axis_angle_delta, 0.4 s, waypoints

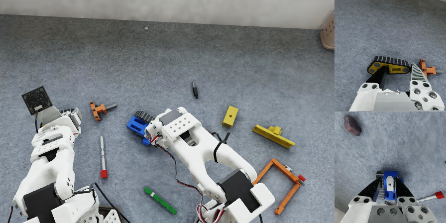R 167 12 39, 18 13 -97, -86 50 -10, 14. L 205 209 41, 61 30 -73, 50 -86 6, 38. Camera -2 0 553, 41 -1 -91, 3 -100 3

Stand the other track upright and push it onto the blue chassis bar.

right position: 0.0 0.0 -0.1; rotation: -0.25 0.65 -0.71 0.5; gripper: 0.0
left position: 1.0 1.0 -0.1; rotation: 0.57 -0.82 -0.10 16.6; gripper: 0.0
